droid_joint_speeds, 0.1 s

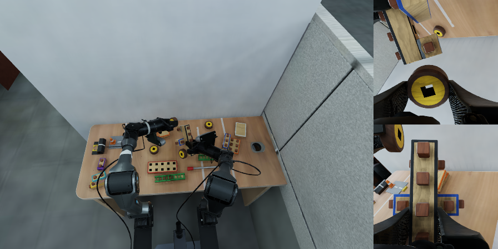R joints -23 82 -31 84 57 -100, 309 -79 143, 61 67 -42, 51 -75 -43, 31. L joints 1 89 -61 -74 54 -112, 382 8 224, 50 -74 -44, 57 67 -48, 51. Camera -173 -37 1026, 56 -3 -83, -4 -100 0

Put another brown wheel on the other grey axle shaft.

[0.00, 0.00, 0.00, 0.00, 0.00, 0.00, 1.00, 0.01, 0.01, -0.01, 0.02, 0.00, 0.02, 0.89]
